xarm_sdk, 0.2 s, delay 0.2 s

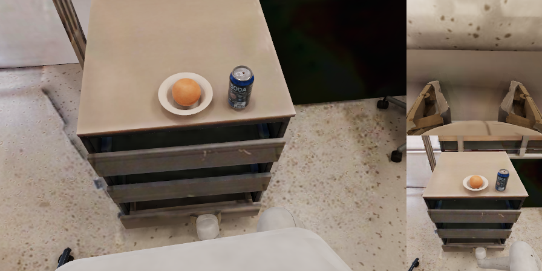R 607 -88 -667, 57 -1 -82, 1 100 0, 105. Camera 135 -2 760, 53 -8 -84, -15 -99 0
arm.set_servo_cartesian([606.5, -87.6, -667.2, 179.8, 34.8, 179.1])
arm.set_gripper_position(510)

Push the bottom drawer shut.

arm.set_servo_cartesian([621.6, -88.7, -664.5, 179.9, 35.8, 179.2])
